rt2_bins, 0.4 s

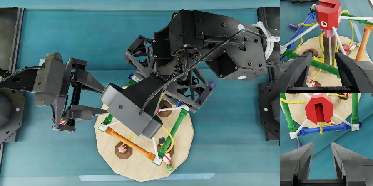R -14 -32 309, 0 6 -100, 62 78 5, 24. L -28 81 251, -12 -91 -39, -99 13 -1, 33. Camera -160 12 775, 28 -1 -96, 0 -100 1

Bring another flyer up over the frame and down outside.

0 128 128 128 128 128 128 162 95 148 128 119 149 134 132
